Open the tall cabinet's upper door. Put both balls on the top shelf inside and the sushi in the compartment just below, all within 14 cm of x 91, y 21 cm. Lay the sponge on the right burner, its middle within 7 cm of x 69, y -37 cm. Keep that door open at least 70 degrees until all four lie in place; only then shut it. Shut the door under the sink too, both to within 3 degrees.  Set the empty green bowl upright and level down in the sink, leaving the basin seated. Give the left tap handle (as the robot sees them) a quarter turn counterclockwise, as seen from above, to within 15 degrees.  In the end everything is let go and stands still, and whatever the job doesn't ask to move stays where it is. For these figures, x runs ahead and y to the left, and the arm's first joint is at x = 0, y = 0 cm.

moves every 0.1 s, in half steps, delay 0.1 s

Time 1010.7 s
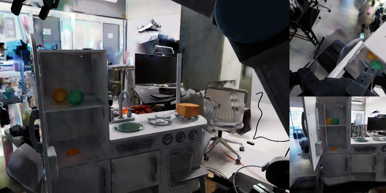C513 R415477415446582519533500594085

R496502499
hold
hold
hold
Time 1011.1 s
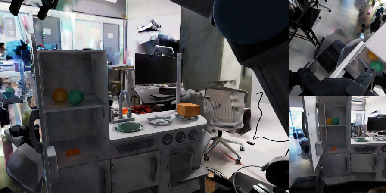C513 R414477415446582519533500594085

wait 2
R502512500
R502524500
R502534500
R504536499
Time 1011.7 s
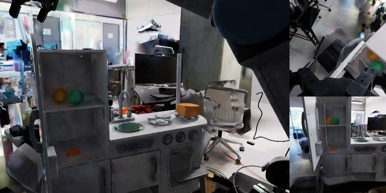C513 R414480415446582519533500594085

R505536497
R505536497
R507536496
R507536496
